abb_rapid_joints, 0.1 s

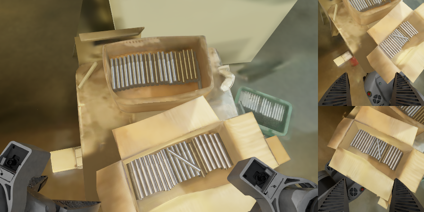R joints 39 -65 -88 -118 137 -78 -44, 405 -171 936, 6 16 -99, 70 -71 -7, 119. L joints -24 65 73 -110 -150 71 59, 450 160 935, 11 -24 -96, -46 -87 17, 119. Base. Camera 434 -2 1508, 31 -6 -95, -8 -100 3
T_ROB_R: MoveAbsJ [38.7,-65.0,-87.9,-117.8,137.4,-78.4,-44.2], vmax, fine, tool0;
T_ROB_R: g_MoveTo 119.3;
T_ROB_L: MoveAbsJ [-24.0,64.7,73.1,-109.6,-150.4,71.0,58.7], vmax, fine, tool0;
T_ROB_L: g_MoveTo 118.9;
Set_base [0.0,0.0,0.0];

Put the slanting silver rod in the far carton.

T_ROB_R: g_MoveTo 119.2;
Set_base [9.8,1.2,0.1];
